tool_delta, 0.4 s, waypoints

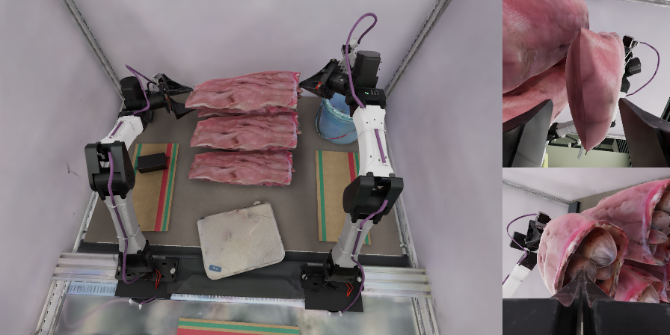R 164 630 629, -64 32 70, 56 81 15, 0. L -214 730 658, 91 7 40, 1 -99 16, 74. Camera 968, 0 88 47, 100 0 0

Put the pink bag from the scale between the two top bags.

R524511498491514495500 L503490511504505490500
